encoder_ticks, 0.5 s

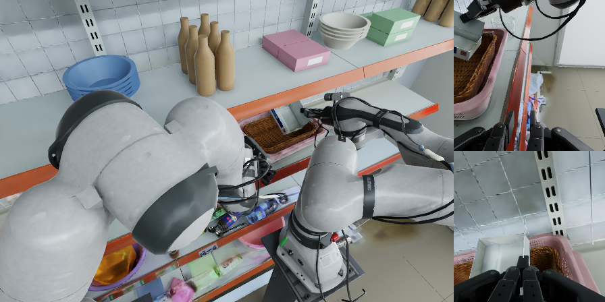R joints 41 -77 -111 -149 -18 179 -67, 443 -627 142, 91 18 -37, 7 -95 -29, 3. L joints -99 30 33 -123 -138 145 139, 241 -331 110, 5 -82 -56, -100 -5 0, 25. Camera -223 75 839, 62 -31 -72, -44 -90 0
2518,1167,780,357,1843,4080,1291,3,916,2389,2421,651,478,3703,3626,25

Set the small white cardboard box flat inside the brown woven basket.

2632,1295,758,429,1873,4020,1356,0,916,2389,2421,651,478,3703,3626,24
